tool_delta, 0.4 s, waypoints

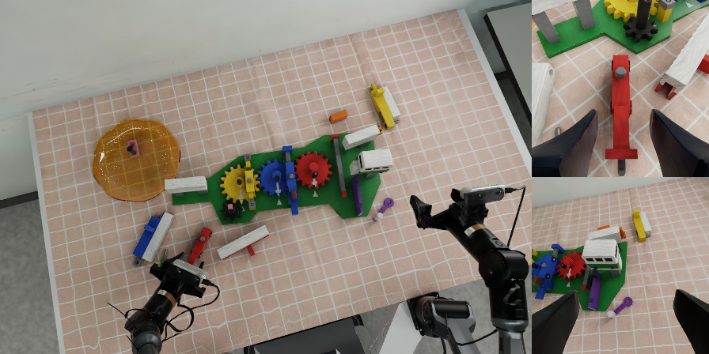R 375 921 197, -22 69 69, 97 13 18, 92. L -194 1126 69, 30 70 65, 91 1 -43, 51. Camera 1180, 0 97 26, 100 0 0

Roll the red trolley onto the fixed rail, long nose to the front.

R500500500500500500499 L500497540500500499501
